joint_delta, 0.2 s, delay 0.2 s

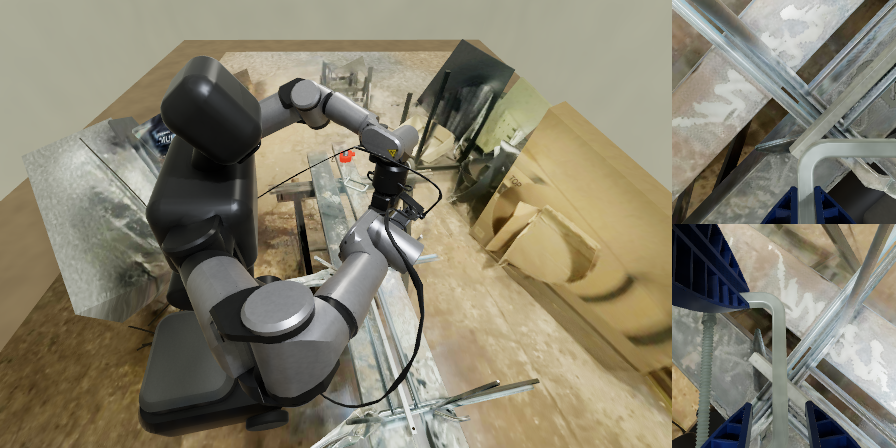R joints -108 -87 97 -116 58 -43 92, 381 -114 191, 21 53 -82, 64 -71 -30, 27. L joints -118 30 -103 -57 -43 -77 -91, 416 -32 173, -13 -19 -97, -66 -72 22, 8. Camera 181 -560 831, 13 65 -74, 98 -19 0

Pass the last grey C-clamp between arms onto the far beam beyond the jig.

R505511505502508511507499 L500500500500500500500492
